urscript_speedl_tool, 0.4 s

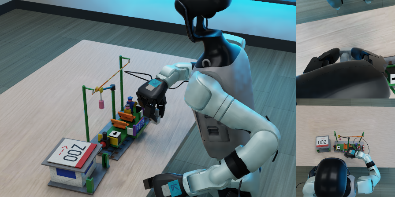R 31 778 1233, 12 99 -7, -56 0 -83, 21, tips -11 68 125, -10 97 123, -47 42 56. L 49 803 939, -1 57 82, -100 1 -2, 43, tips 12 55 127, 14 106 131, 46 40 54. Camera 861, 0 50 87, 100 0 0

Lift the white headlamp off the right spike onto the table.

speedl(in_tool([0.028, 0.063, 0.085, 0.02, 0.06, -0.28]), a=5) # right
rq_move(255) # right
set_thumb([0.000, 0.000, 0.000]) # right
set_index([0.000, 0.000, 0.000]) # right
set_middle([0.000, 0.000, 0.000]) # right
speedl(in_tool([0.000, 0.000, 0.000, 0.00, 0.00, 0.00]), a=5) # left
rq_move(147) # left
set_thumb([0.000, 0.000, 0.000]) # left
set_index([0.000, 0.000, 0.000]) # left
set_middle([0.000, 0.000, 0.000]) # left
